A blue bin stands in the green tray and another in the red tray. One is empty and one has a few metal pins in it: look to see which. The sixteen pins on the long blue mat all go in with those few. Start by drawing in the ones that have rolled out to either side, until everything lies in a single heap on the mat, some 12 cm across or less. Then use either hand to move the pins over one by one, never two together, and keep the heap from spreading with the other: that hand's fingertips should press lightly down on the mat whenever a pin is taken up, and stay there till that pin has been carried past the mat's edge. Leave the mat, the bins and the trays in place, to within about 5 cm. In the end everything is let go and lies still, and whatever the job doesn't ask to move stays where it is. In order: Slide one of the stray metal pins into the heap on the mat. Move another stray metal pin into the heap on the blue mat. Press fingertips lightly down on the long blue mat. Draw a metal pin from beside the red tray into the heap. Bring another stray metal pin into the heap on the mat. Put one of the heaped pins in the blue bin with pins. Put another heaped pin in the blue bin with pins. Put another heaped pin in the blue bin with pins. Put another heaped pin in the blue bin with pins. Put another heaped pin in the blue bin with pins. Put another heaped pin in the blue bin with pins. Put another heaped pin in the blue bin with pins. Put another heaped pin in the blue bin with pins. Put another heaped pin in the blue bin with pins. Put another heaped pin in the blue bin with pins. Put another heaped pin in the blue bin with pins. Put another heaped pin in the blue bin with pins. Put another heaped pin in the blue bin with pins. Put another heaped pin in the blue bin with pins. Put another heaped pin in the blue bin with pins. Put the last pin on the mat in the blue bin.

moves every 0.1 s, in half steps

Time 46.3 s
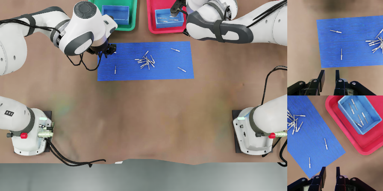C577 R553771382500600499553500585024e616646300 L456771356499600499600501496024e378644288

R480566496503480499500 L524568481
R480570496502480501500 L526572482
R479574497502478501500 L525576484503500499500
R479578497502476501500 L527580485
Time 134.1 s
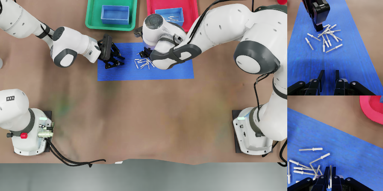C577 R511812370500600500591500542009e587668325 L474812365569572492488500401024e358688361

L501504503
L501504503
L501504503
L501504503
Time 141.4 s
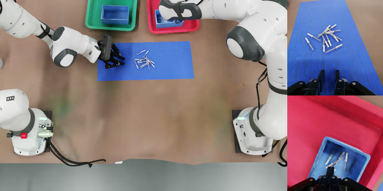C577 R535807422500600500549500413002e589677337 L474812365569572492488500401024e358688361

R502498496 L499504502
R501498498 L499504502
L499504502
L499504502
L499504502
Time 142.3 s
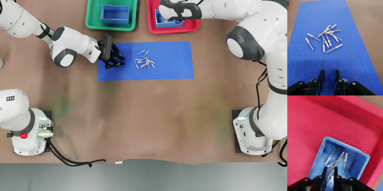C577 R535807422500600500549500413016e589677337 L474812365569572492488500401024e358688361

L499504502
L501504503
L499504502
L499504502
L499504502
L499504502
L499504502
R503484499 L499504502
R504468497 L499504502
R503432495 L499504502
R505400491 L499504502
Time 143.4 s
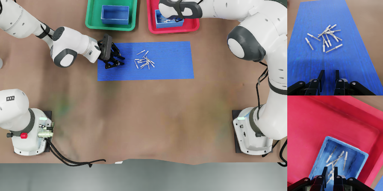C577 R535803423500600499549500413016e590675336 L474812365569572492488500401024e358688361

R491398470 L499504502
R475410450 L499504502
R466432433501502498500 L499504502
R455466416 L499504502
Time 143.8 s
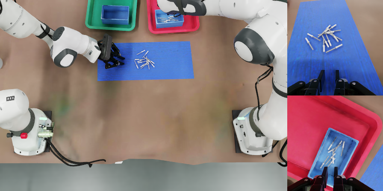C577 R530790419499600499551500414016e591669331 L474812365569572492488500401024e358688361

R450490408502506496500 L499504502
R448504407502506496500 L499504502
R465506428502506496500 L499504502
R463508434504506497500 L499504502
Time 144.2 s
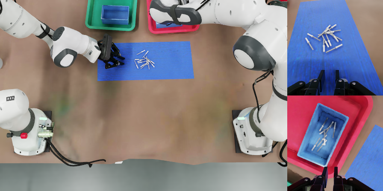C577 R521790407500600497551498414016e589668327 L474812365569572492488500401024e358688361

R462508436505506498500 L499504502
R455510429505506498500 L499504502
R464508441507506499500 L499504502
R460510439507506499500 L499504502
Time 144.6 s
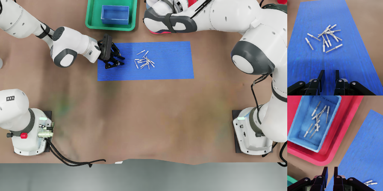C577 R514791398500600496550497413016e586667324 L474812365569572492488500401024e358688361

R457510437507506499500 L499504502
R451512432507506499500 L499504502
R460510444507506499500 L499504502
R458514445507506499500 L499504502
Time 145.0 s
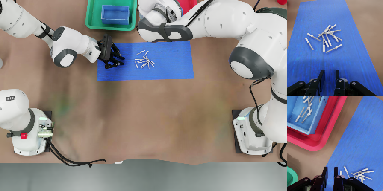C577 R506793388500600496549497413016e584667321 L474812365569572492488500401024e358688361

R454518443507506499500 L499504502
R448522437509506500500 L499504502
R456522451509506500500 L499504502
R465546460509506500500 L499504502
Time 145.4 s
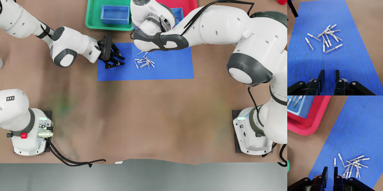C577 R499794380500600497549497413016e581668318 L474812365569572492488500401024e358688361

R475562475507506499500 L499504502
R482572483506506501500 L499504502
R487560491506504501500 L499504502
R490554497506504501500 L499504502
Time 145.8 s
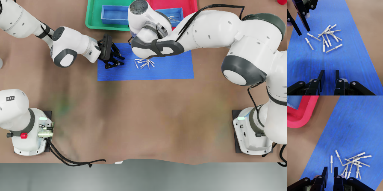C577 R497802376501600497548497413016e578671319 L474812365569572492488500401024e358688361

R493544501506504501500 L499504502
R492536502506504501500 L499504502
R492534502506504501500 L499504502
R489532503506504501500 L499504502
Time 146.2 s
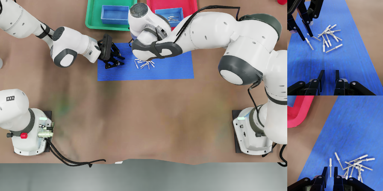C577 R497806376501600497548497413016e576673320 L474812365569572492488500401024e358688361

R489528503506504501500 L499504502
R489526503506504501500 L499504502
R486522504508504502500 L499504502
R486520504508504502500 L499504502
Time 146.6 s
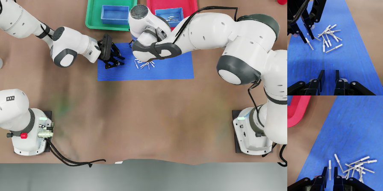C577 R498809376501600497548497413016e576674320 L474812365569572492488500401024e358688361

R486520504506504501500 L499504502
R489520503506504501500 L499504502
R488518505506504501500 L499504502
R488518505506504501500 L499504502
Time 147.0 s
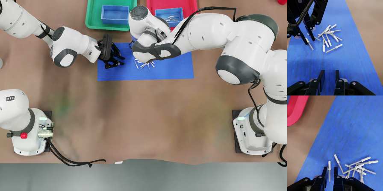C577 R498810376501600497548497413016e575675320 L474812365569572492488500401024e358688361

R488518505506504501500 L499504502
R488516505506504501500 L499504502
R488512505507504504500 L499504502
R487510507507504504500 L499504502
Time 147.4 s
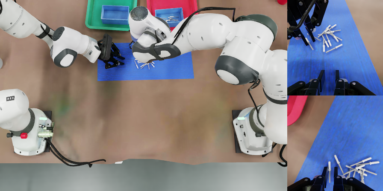C577 R497811376501600497548497413016e575675321 L474812365569572492488500401024e358688361

R488510505506504501500 L499504502
R489510503506504501500 L499504502
R489510503506504501500 L499504502
R489510503506504501500 L499504502
R489510503506504501500 L499504502
R489510503506504501500 L499504502
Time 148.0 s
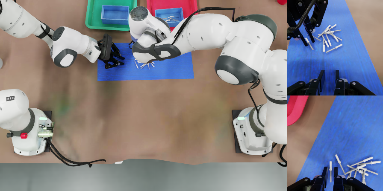C577 R497811376501600498548498412016e575676321 L474812365569572492488500401024e358688361

R492510502 L499504502
R495506502 L499504502
R497502501 L499504502
L499504502
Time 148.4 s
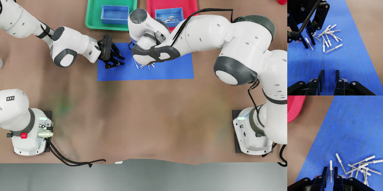C577 R496812376500600500547500412016e574676321 L474812365569572492488500401024e358688361

L499504502
L499504502
R499500502 L499504502
R500502500 L499504502
R500502500500500500484 L499504502
R500502500500500500484 L499504502
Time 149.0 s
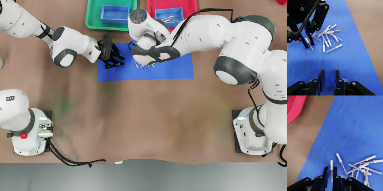C577 R496812376500600500547500412009e574676321 L474812365569572492488500401024e358688361

R500502500500500500487 L499504502
L499504502
L499504502
L499504502
L499504502
L499504502
L499504502
L499504502
R504488497 L499504502
R509474496 L499504502
R510448494 L499504502
R510422494500498500496 L499504502
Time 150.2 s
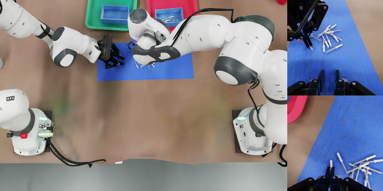C577 R495811377500600501547501412004e575675320 L474812365569572492488500401024e358688361

R526392510498494499496 L499504502
R548372524496490498496 L499504502
R572392544496488498496 L499504502
R586422559496486498496 L499504502
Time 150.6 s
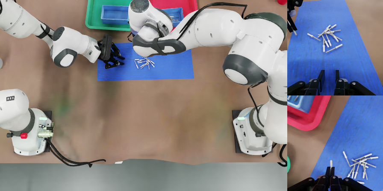C577 R497797383498600502549502413004e580670319 L474812365569572492488500401024e358688361

R596454562496484495496 L499504502
R581478540496486495496 L499504502
R576484535496486495496 L499504502
R574480536495486497496 L499504502
